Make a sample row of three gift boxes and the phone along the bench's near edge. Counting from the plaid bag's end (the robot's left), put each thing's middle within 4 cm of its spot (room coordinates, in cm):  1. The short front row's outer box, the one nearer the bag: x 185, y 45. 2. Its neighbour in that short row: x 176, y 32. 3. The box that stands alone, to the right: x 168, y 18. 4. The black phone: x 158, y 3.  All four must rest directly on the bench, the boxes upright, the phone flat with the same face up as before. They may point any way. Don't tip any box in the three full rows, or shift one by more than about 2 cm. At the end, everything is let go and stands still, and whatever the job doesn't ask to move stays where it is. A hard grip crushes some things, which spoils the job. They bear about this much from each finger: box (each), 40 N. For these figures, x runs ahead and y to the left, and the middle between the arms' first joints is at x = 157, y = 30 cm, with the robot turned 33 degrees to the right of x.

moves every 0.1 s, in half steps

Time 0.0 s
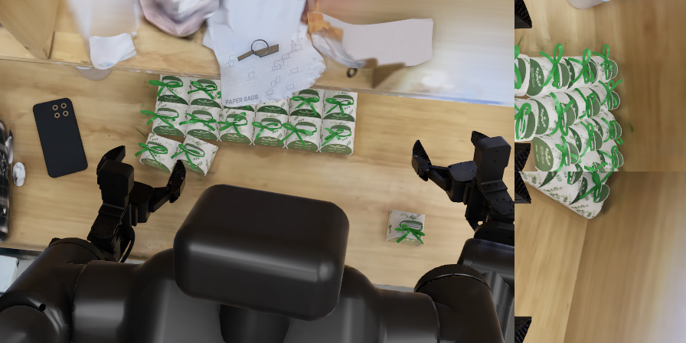C579 R592780325487561578599501516106e574726196 L451777316522558579597499475105e421707189

R499500490498492500500 L498502498498500500500
R499502478496482499500 L496506499496502500500
R505504459494468497493e572460479 L494506499492502503491e454498518
R503506445489458495493e586448479 L492508499490502503491e444498523
R510510432487450492488 L494508499491506505483
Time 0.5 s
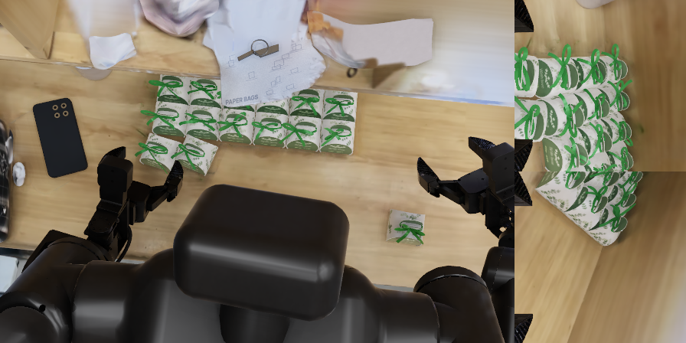C579 R590780316467565568591501542100e587718193 L450780315522563574596498473098e415708192

R505508431489446491491 L488512498489506505487
R507512429489446491490 L486512500487504506483
R505512427489446489493 L486512500487504506488e469512530
R503512427491446489493 L488512501489504505485e469512530
R499510430491446489495 L486516502489504505489
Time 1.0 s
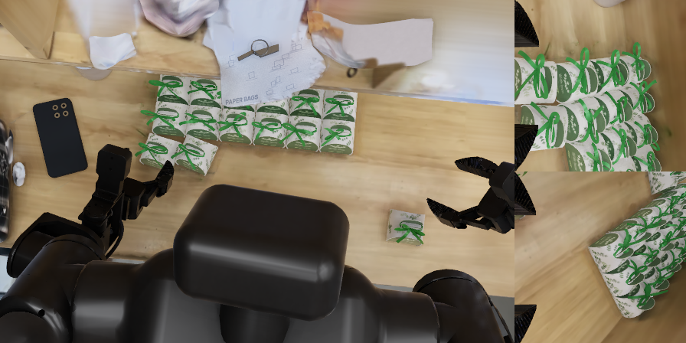C579 R590781299445573540558500581087e603706194 L447784313521573565595499470076e409710198

R497512430492446487500 L490518503490504503488
R492512433494446487500 L493520507493504505493
R488516439495452491500 L497524506496502502495
R489518447495458493500 L503522508
R489528461497470492500 L502520504
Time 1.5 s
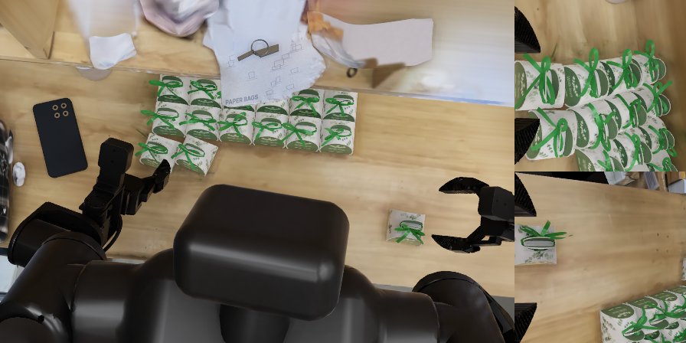C579 R587785284441580512519499598086e612699199 L446789315521576561595500468066e408714202

R489536475497480494500 L503516506
R488534487498492498500 L502512504
R492530499 L502508504
R494516501 L502504502
R498504500
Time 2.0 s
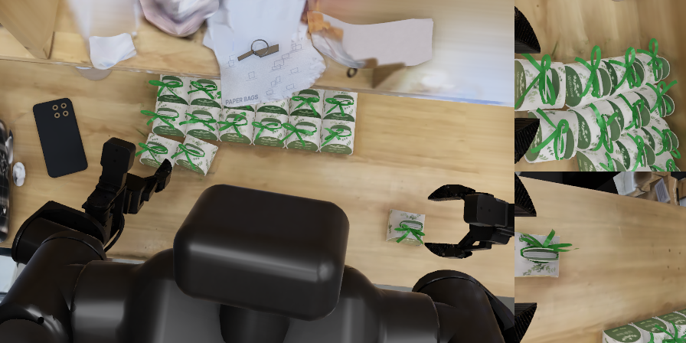C579 R585791281442581507513500599086e613700202 L446792315521576561595500468066e408715203

hold
hold
R495514495502502500500 L503512510
R491528489502506500500 L506526519
R480542488 L510536529
R473548493 L512542535
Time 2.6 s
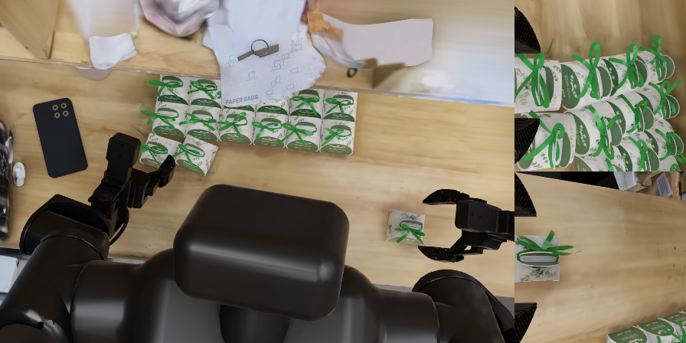C579 R582797280442581510516499599086e611702201 L447797320521576561595500468066e409719207

R474538501 L510536531
R478528503 L509528525
R484522502 L508522519
R486520502 L508518515
R492512501 L503510510
